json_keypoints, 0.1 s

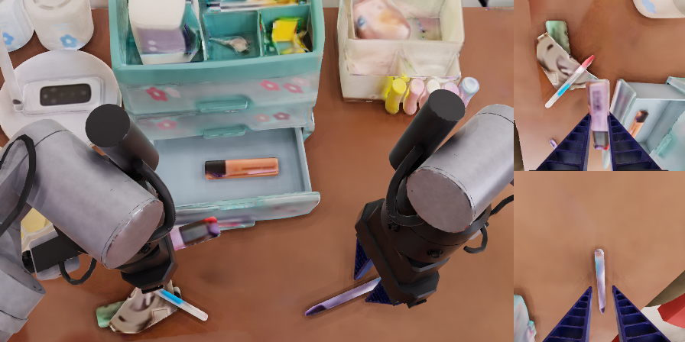R 376 -124 22, -5 17 -98, -96 -29 0, 29. L 437 115 83, 18 -8 -98, 97 18 16, 22. Camera 143 38 859, 43 -5 -90, -11 -99 0
{"right": {"points": [382.2, -144.2, 140.6, 399.6, -116.9, 22.5, 352.9, -131.2, 22.4]}, "left": {"points": [415.6, 125.5, 201.0, 457.5, 119.2, 86.8, 416.5, 111.4, 80.0]}}

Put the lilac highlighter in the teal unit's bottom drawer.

{"right": {"points": [381.4, -144.0, 132.7, 398.6, -116.9, 14.6, 352.1, -131.2, 14.5]}, "left": {"points": [446.0, 88.5, 210.2, 488.3, 84.4, 97.5, 469.1, 82.4, 92.2]}}
